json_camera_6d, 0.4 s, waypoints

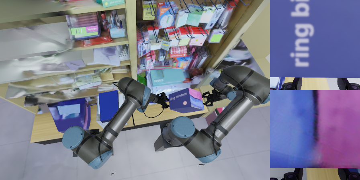R 620 106 1325, -75 31 58, -2 -89 45, 60. L 336 130 1365, 83 29 47, -2 87 -48, 60. Camera 1804, -2 -47 -88
{"right": {"position": [0.620, 0.106, 1.325], "rotation": [-0.661, -0.321, -0.678, -0.023, -0.895, 0.446], "gripper": 0.060}, "left": {"position": [0.336, 0.130, 1.365], "rotation": [0.553, -0.391, -0.735, -0.025, 0.875, -0.484], "gripper": 0.060}}

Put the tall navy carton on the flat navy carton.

{"right": {"position": [0.606, 0.092, 1.305], "rotation": [-0.653, -0.308, -0.692, -0.049, -0.895, 0.444], "gripper": 0.060}, "left": {"position": [0.323, 0.113, 1.347], "rotation": [0.544, -0.384, -0.746, -0.033, 0.879, -0.476], "gripper": 0.060}}
